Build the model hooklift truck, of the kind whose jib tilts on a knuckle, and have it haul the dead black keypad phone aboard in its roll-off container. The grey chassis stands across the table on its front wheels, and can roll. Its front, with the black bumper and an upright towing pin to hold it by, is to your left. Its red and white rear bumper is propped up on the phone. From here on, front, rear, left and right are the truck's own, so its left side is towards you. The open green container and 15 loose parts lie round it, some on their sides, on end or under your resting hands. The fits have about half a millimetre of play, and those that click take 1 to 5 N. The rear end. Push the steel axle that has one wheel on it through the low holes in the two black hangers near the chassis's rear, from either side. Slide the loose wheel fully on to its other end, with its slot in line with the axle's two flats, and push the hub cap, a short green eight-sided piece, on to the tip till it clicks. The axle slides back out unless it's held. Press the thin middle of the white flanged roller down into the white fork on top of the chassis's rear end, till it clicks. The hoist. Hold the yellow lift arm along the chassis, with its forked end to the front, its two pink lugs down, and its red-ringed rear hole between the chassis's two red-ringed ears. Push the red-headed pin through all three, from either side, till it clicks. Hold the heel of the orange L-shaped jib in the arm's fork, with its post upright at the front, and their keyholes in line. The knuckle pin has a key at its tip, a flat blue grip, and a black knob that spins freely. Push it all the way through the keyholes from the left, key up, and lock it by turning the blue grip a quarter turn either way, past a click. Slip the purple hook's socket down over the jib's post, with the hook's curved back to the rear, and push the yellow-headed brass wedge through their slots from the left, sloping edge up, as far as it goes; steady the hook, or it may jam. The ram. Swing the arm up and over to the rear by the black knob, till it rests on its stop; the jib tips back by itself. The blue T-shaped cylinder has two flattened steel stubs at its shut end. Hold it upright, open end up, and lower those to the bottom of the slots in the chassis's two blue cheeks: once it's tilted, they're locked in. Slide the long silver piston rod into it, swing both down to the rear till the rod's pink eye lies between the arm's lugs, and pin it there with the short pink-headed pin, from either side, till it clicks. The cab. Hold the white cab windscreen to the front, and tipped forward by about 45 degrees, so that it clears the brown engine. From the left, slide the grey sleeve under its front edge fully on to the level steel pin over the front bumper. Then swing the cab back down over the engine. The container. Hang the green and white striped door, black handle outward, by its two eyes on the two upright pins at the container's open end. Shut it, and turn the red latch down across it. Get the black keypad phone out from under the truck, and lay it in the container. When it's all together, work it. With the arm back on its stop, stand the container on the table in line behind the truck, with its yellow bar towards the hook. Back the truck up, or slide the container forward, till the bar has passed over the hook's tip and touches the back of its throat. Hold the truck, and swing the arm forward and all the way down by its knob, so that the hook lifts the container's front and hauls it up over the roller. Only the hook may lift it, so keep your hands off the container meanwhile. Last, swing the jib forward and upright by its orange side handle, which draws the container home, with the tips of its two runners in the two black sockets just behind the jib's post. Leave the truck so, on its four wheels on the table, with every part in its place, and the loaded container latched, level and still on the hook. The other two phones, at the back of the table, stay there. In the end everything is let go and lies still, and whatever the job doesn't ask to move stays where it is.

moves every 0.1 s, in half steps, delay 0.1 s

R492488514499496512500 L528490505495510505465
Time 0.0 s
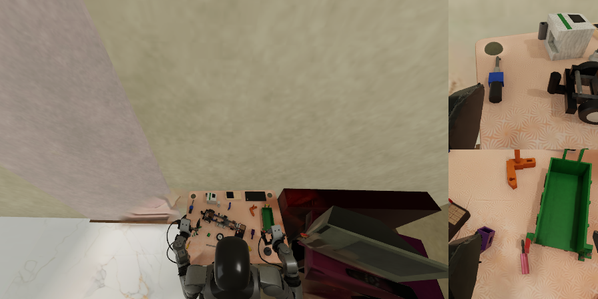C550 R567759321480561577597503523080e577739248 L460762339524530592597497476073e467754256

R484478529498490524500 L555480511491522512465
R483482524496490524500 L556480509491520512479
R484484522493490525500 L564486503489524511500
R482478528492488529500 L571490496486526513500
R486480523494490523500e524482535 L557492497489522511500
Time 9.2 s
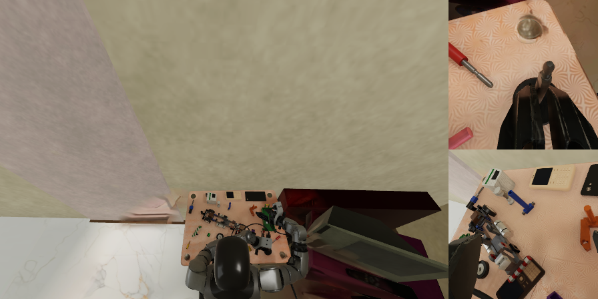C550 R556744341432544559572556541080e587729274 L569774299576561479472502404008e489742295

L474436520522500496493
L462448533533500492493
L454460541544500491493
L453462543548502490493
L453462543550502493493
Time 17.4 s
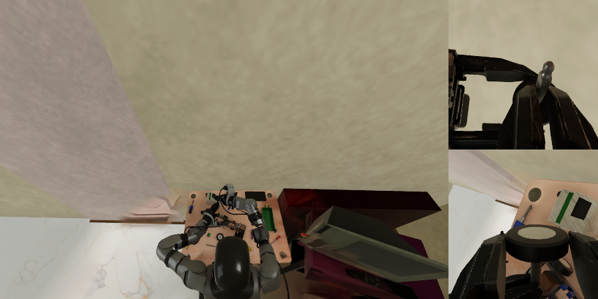C550 R494744362428552547569561539044e550725306 L496748354547523585427564524008e440720290

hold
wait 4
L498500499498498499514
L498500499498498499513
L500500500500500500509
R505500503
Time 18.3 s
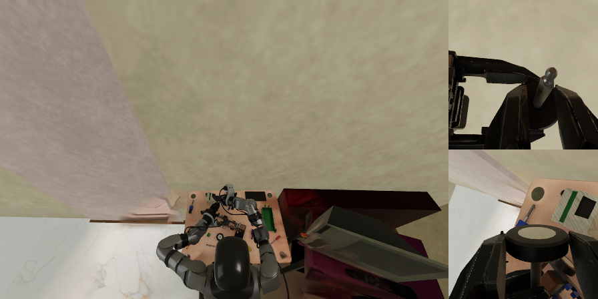C550 R493744362427551546568562539044e550725306 L496748354547523585427564523019e440720290

R505500503
R503500503
R503500503
R503500503
L490496483
L483492464
R525508521500512494490 L485484465491504495540
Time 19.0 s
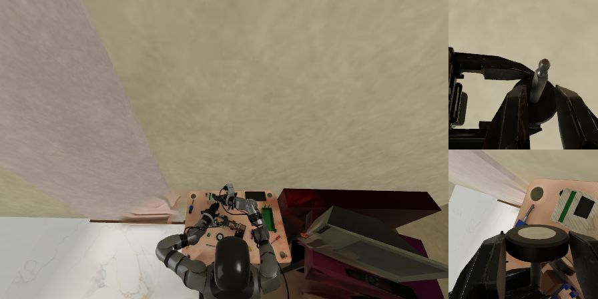C550 R494744362428552546569561539044e550725306 L493747351546523586426564522026e438718289

R547514542497526489490 L494478478486508490540
R543514539497524489490 L501486488484508490526
R548518536495526488490 L508492500477508486507
R559524536492530485490 L511494511469508483500
R546518529492524490490 L507498512475506487500
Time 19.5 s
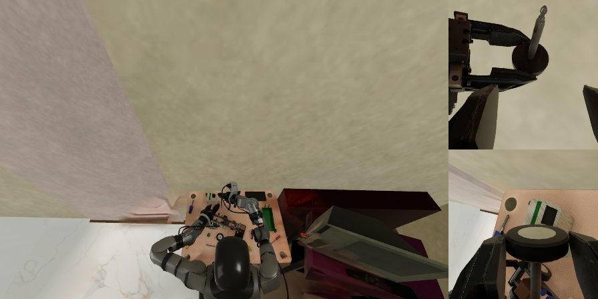C550 R504748370443560556580556522044e550723307 L493743351553530579433573517059e436713287

R549524526490526489490 L505504512471506486500
R558532524487530486490 L505502514467506485500
R547524519490522489490 L503500511474504489500
R549530511487522486490 L504504509470504488500
R558540509484526483490 L506504510465504484500
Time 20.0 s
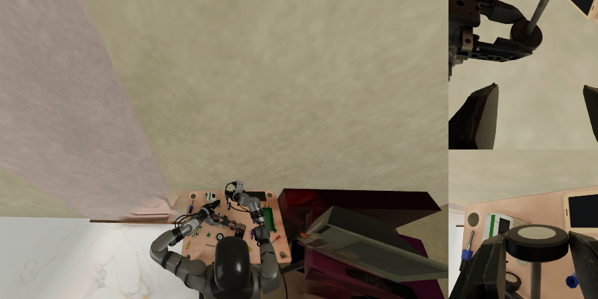C550 R514753373457568559586550505044e550722307 L494743353558540571440580505059e437710289

R564552501477530479490 L507502512457504482500
R564556492475528479490 L506504510455502484500
R558560478470526480490 L507506506453502483500
R550562470468522479490 L507506504453500483500
R541560461466518479490 L505506503454500486500
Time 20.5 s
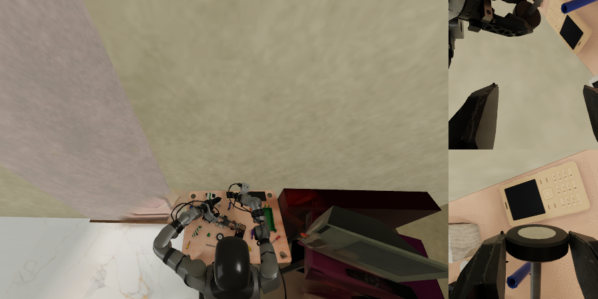C550 R528767370483586548591532475044e550721308 L497744355566555552449583477059e440709294

R535558454466514479490 L508506502454500486500
R526556449468510479490 L506508500454498488500
R518554447470506481490 L505510495454498488500
R497556456478504488490 L504512493453496489500
R482554466489502493490 L505512491453496491500
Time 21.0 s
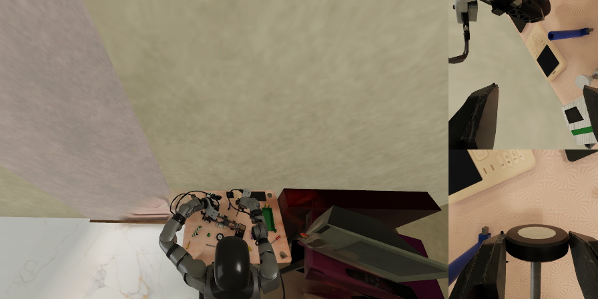C550 R531778359495595530592516464044e547722308 L498747354569565532455573449059e445710300

R486536484497500495490 L505514489454494494500
R498516493 L505514489454494494500
R504504499 L506518485454494496500e524518517
L506518485453492498500e526520517
R502504499 L506516485455492498500
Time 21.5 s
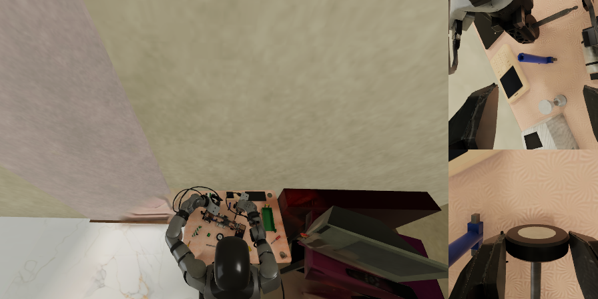C550 R529781358496596529592515464044e546723307 L500752350568572510457551425059e451713304

R502504499 L505516483454492500500
R502504499 L504524478454490502500
L505526474455490505500
L505528472457492507500
L505528472463494507500
